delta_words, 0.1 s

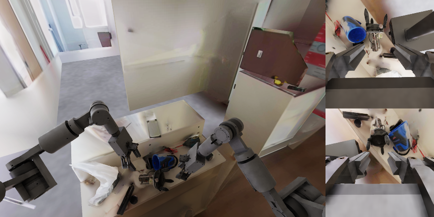R 85 699 418, -34 93 17, 25 -9 96, 42. L -131 683 454, 33 94 -6, -19 0 -98, 65. Base. Camera 899, 0 60 80, 100 0 0

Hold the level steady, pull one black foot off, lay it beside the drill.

R right 0 close 1 L right 0 tipaway 0 open 1 B508494505
